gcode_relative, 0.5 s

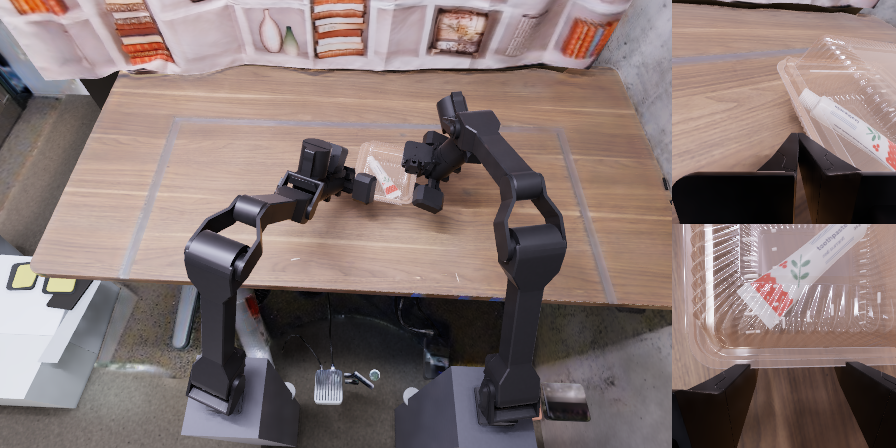R 456 -123 58, 13 33 -93, 98 -19 7, 56. L 486 24 61, 69 -52 -50, -48 -85 22, 0. Camera -90 43 826, 49 2 -87, 4 -100 0

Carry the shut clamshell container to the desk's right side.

T1 G91 G1 X-0.2 Y-26.5 Z-0.1 A0.1 B0.1 C-1.9 S56.3
T2 G91 G1 X4.3 Y-27.4 Z0.7 A-0.1 B-0.3 C-2.0 S0.0
